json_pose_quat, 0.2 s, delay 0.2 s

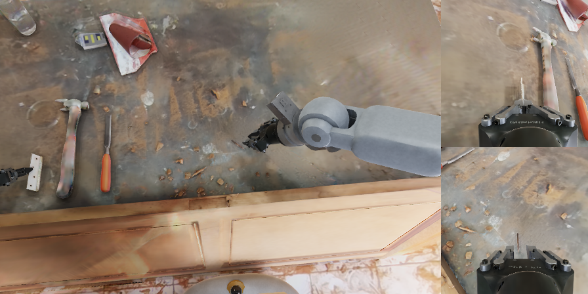R 483 -51 61, 29 41 -86, 72 -69 -9, 22. L 462 528 44, 50 -38 -78, -1 -90 43, 2. Camera 106 58 973, 37 -4 -93, -10 -100 0
{"right": {"position": [0.483, -0.051, 0.061], "rotation": [0.141, -0.893, -0.366, -0.220], "gripper": 0.022}, "left": {"position": [0.462, 0.528, 0.044], "rotation": [0.215, 0.942, 0.051, 0.253], "gripper": 0.002}}

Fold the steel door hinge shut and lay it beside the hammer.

{"right": {"position": [0.479, -0.049, 0.056], "rotation": [0.109, -0.895, -0.379, -0.210]}, "left": {"position": [0.461, 0.529, 0.033], "rotation": [0.215, 0.942, 0.052, 0.253], "gripper": 0.000}}
